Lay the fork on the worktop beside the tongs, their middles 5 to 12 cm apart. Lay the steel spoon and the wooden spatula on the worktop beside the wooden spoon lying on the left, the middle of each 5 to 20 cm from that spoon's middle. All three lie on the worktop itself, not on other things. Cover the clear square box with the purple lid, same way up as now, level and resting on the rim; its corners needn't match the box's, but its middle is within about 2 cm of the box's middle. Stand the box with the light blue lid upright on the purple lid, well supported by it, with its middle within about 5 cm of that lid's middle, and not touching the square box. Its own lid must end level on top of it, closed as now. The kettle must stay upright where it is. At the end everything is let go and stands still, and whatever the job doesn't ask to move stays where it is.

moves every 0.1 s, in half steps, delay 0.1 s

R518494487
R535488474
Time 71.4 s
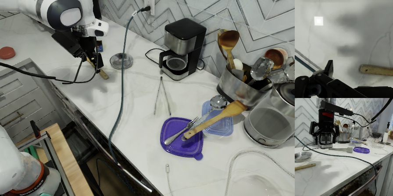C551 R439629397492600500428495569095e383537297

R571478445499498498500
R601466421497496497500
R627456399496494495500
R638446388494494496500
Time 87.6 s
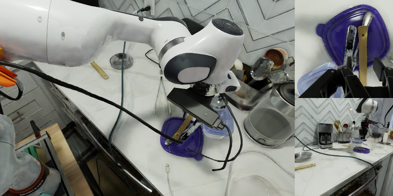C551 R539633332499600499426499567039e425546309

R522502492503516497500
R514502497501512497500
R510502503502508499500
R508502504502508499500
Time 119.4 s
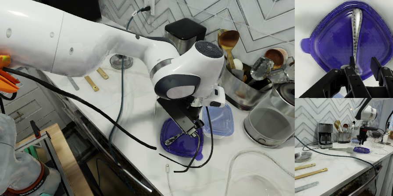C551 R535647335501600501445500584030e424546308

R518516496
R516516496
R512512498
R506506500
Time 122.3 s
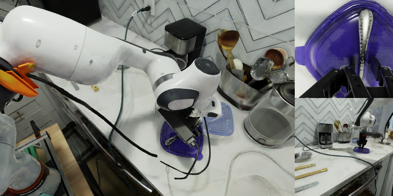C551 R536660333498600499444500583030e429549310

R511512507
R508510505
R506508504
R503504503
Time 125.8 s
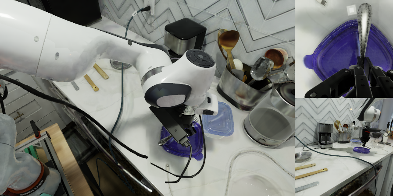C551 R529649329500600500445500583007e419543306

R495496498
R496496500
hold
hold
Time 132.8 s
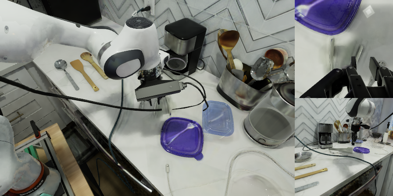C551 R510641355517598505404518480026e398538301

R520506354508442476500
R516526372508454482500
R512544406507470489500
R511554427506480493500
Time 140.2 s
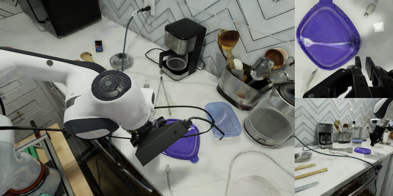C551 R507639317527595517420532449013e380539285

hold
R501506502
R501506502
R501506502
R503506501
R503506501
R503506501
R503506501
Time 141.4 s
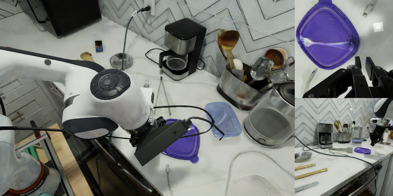C551 R507639317526595517420531449013e379539285

R503498501
R513500500501510504512
R521502499503522507512
R541504495504542518510
R555510492505558526500
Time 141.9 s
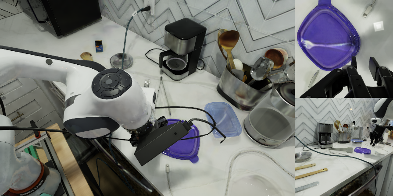C551 R508639317526595516417531454025e381539286

R569514489509570535500
R577516490510578539500
R584518490510584543500
R588520490510586543500
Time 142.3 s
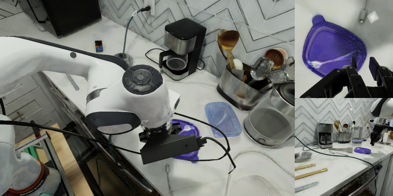C551 R515640315517598513403519487026e392538292

R589522492510586543500
R589522492510586543500
R587524493512586543500
R588524490512586543500
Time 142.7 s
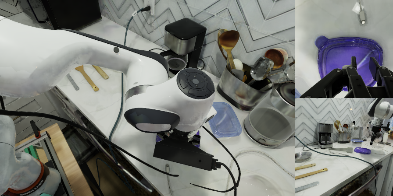C551 R526643314503599513405499530026e411540299

R582526491511580541500
R578526492510576537500
R569522495510564533500
R561518496509556529500
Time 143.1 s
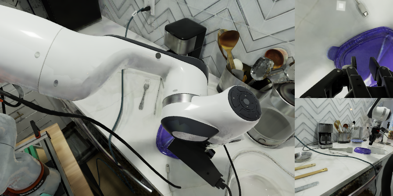C551 R535646312492598519423482562026e426546304

R549512499508544522500
R538508499506536517500
R528504500505526513500
R520500501506520511500
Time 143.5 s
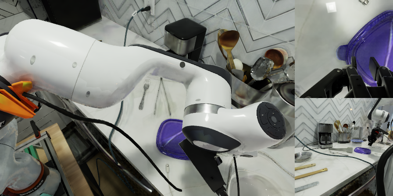C551 R542650311486596524445472579026e437553305

R514496503505514509500
R510494503507508506500
R507492502506504504500
R505492502505504502500
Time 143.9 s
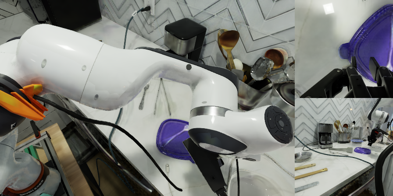C551 R544651311484596525450471582026e440555305

R503494501505504502500
R501494502505504502500
R501496502
R502498499
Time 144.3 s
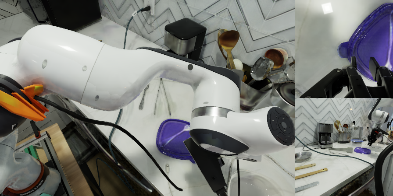C551 R544650311484595527452469582026e440555305

hold
hold
hold
hold
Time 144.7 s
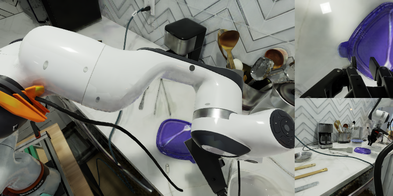C551 R544650311484595528452468582026e441556305

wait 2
R497516497
R495532493500498500500
R495544493
R497552493
R500548494
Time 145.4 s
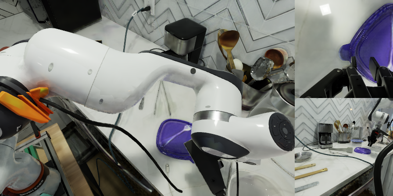C551 R544653311482595527453467582026e442557305

R502544495500496494500
R503536497500496494500
R504530499502496493500
R503526501502496493500
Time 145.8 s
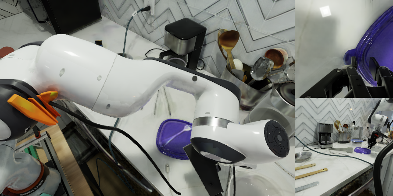C551 R543658310481594527454467582026e443558306

R503522501502496493500
R502520499502496493500
R503518501502496493500
R503516501501496491500
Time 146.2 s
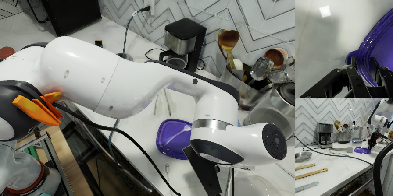C551 R543661310481594527454467582026e444559306

R504512500501496491500
R503510501502496493500
R502510499502496493500
R500510500502496493500
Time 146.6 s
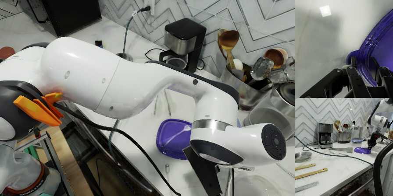C551 R544661310481594527453467582026e444559306

R500510500500498494500
R496510501
R496510500
R494508500
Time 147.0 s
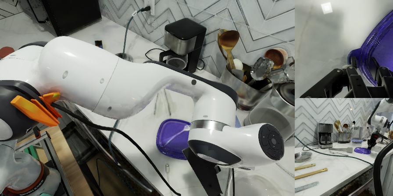C551 R545661310484595527452468582026e444558306

R494508500
R494508500
R494508500
R494508500
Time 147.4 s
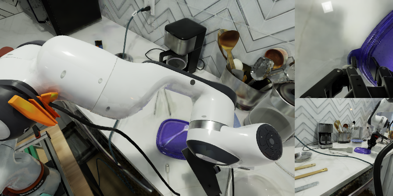C551 R545661310485595527451469582026e443558306

R494508500499498503483
R494508500499498503483
R494508500499500503486
R495512493
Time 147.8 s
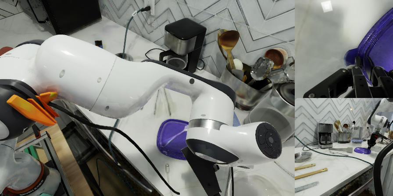C551 R544661311485595528451468581011e443557306

R496514491
R496514491
R496514491
R496512491
R496512491
R496512491
R496512491
R496512491
R496512491
R496482491
R496452491
R496452491
R496454491
R495458491
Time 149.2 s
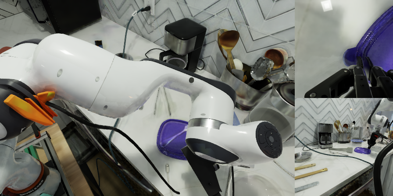C551 R545659311486595528451469581009e442557305

R493464492498500505500
R493472492498500505500
R496482495
R499494496
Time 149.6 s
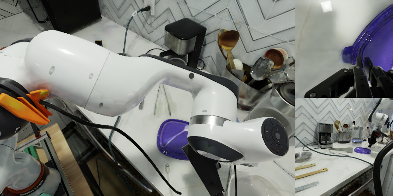C551 R544655310485595528450468581009e441556305

hold
R500506500
R502506499
R503506501
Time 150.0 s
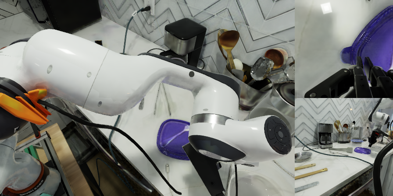C551 R544654310484595527451468581009e441556305

R503506501
R503506501
R503506501
R503504501
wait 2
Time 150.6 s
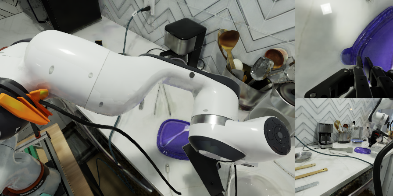C551 R543655310483595527451468581009e441556305

R504498500
hold
hold
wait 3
R500514500500500500514
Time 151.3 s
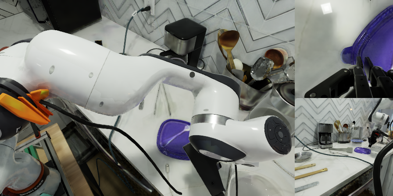C551 R544654310483595527451468581009e442556305

R500526500500500500514
R500532500500500500511
R500536500
R503532501
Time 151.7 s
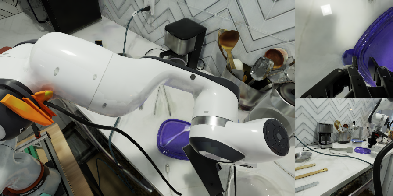C551 R543657310482595527452468581023e442557305

R503528501
R501522504
R501518504
R500516504504498494500
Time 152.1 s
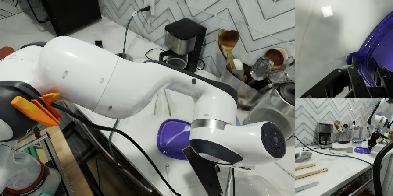C551 R544661310481595526452469582023e444558306

R500514504504498494500
R500514504504498494500
R500514504504498494500
R500514504504500494500
R500514504504500494500
R498514505
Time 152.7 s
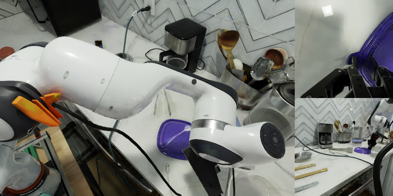C551 R544661310482595526452469582023e444559306

R497514503
R495514504
R495512504
R495512504
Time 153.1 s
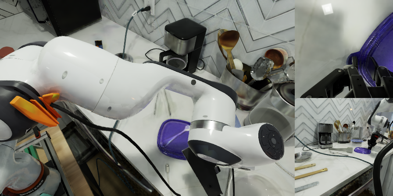C551 R544661310483595526451469582023e444558306

R495512504
R495512504
R495512504
R495512504
R495512504502498499486
R495512504502498499486
R494514502502498499489
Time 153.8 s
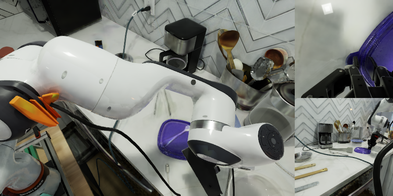C551 R544661310483595527451469581015e443558305

R495518498
R495518498
R495518498
R495518498
R495518498
R495518498
R495518498
R495518498
R495518498
R495518498
R495518498
R495518498
R495518498
R495518498
R495518498
R495518498
R495518498
R495518498
R495518498
R495518498
R495518498
R495504498500500500540
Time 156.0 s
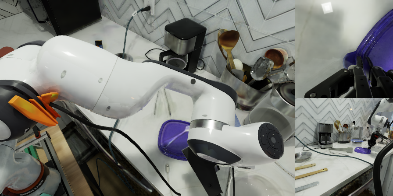C551 R544661310484595527451468581009e443558306

R495490498500500500540
R492464501501500502540
R489436504501500502540
R481430511496510501540
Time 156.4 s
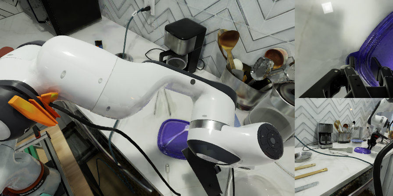C551 R544661310484595527451469581036e443557306

R471428519492518501530
R449444536484538502520
R431462549477552500511
R416478561471564498500
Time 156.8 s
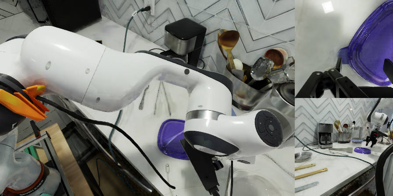C551 R543655313488596525459472587070e438554306

R406486568469570497500
R406486561471568496500
R409486553474566495500
R423484540479556495500
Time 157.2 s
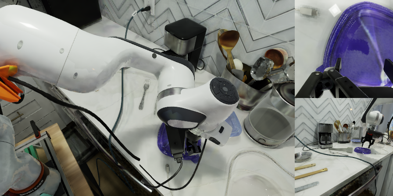C551 R533656325495599512489488599071e426547309

R434484529483550494500
R449482519485540495500
R460482513488534496500
R469482508490526497500
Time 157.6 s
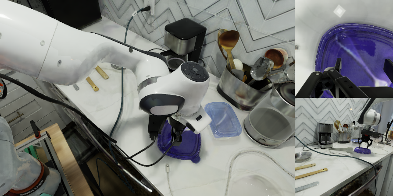C551 R525656331498600504511497599071e419543308

R476482505493520498500
R484482502495514498500
R489480498497510497500
R492480496497508497500
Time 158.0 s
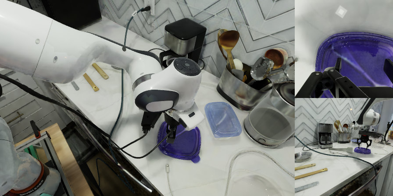C551 R522657332499600501519499598071e417543308

R493478494497506499500
R494478496
R494478496
R494480496
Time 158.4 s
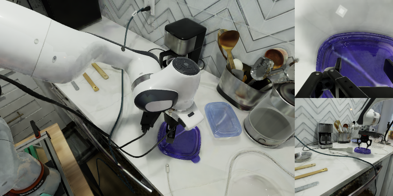C551 R522656332500600500521500598071e416542307

R492486496
R490492497
R490498497
R495502498
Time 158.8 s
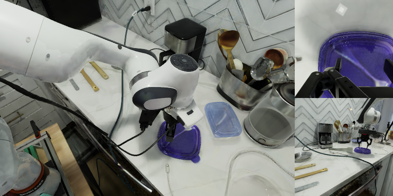C551 R522654332501600500522500598071e414542306

hold
hold
hold
R504502500
